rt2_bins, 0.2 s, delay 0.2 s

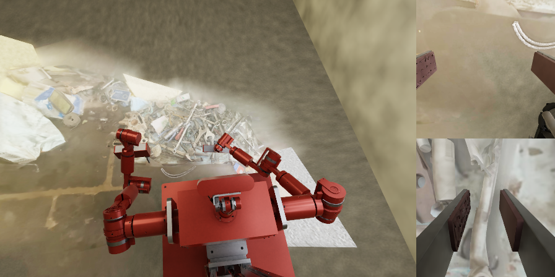R 498 -25 21, 38 3 -92, -12 -99 -8, 27. L 385 410 222, -5 1 -100, -1 -100 -1, 94. Camera -113 49 1395, 45 -3 -89, -11 -99 -2

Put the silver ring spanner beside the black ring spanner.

0 128 128 128 128 128 128 255 128 128 128 128 128 128 0
